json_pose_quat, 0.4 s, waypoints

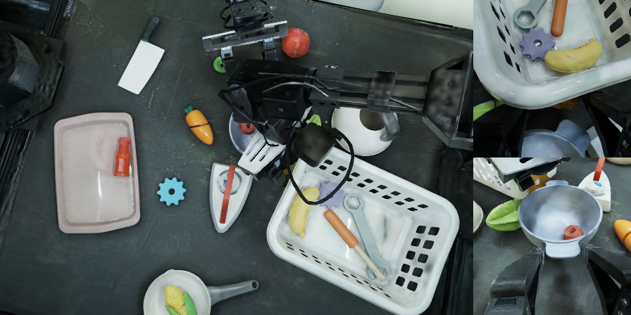R -73 -3 53, 84 40 -36, 43 -90 0, 39. L 58 100 56, 39 54 -74, 89 -44 14, 51. Camera 171 14 753, -16 -3 -99, -23 97 1
{"right": {"position": [-0.073, -0.003, 0.053], "rotation": [0.125, -0.806, -0.180, -0.549], "gripper": 0.039}, "left": {"position": [0.058, 0.100, 0.056], "rotation": [0.129, -0.780, -0.512, -0.336], "gripper": 0.051}}

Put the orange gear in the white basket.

{"right": {"gripper": 0.033}, "left": {"position": [0.086, 0.069, 0.094], "rotation": [0.031, -0.750, -0.529, -0.396], "gripper": 0.047}}
